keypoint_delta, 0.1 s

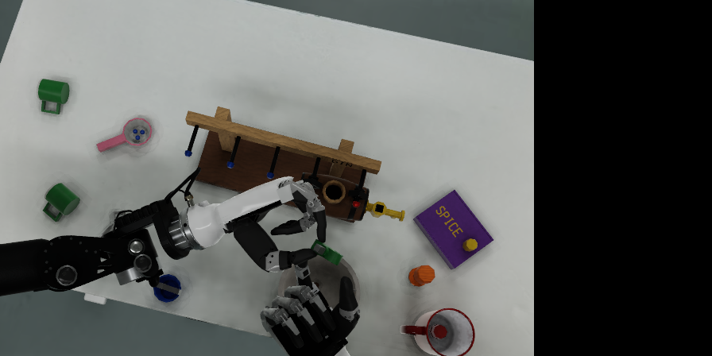R 71 715 71, 39 -56 73, -70 33 63, 46, tips -57 128 164, -65 192 181, -59 123 127, -78 125 114, -99 131 105. L 56 683 94, 70 -37 -61, 56 -25 79, 10, tips 5 124 196, 7 169 200, 20 129 150, 41 136 144, 62 141 138. Camera 1002, 0 97 24, 100 0 0

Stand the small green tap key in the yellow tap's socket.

R500499500504497495494502504t500501500i500500500 L500500499495504491506498507t500500500i500500500
